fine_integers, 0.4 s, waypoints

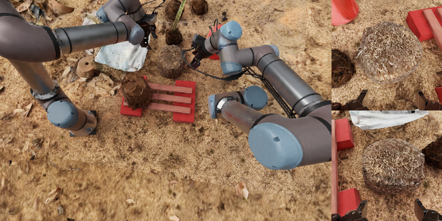R 265 -189 114, 17 37 -91, 90 -44 -1, 77. L 388 14 113, -23 -31 -92, -89 46 7, 78. Camera -243 -12 978, 27 -2 -96, -9 -100 -1
26510,-18924,11435,-24385,-15136,-5133,7743,38751,1411,11262,14582,-23578,2026,7842

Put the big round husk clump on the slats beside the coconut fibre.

25446,-19376,10480,-25622,-13537,-4754,7774,39989,1934,10458,13144,-24357,1690,7806
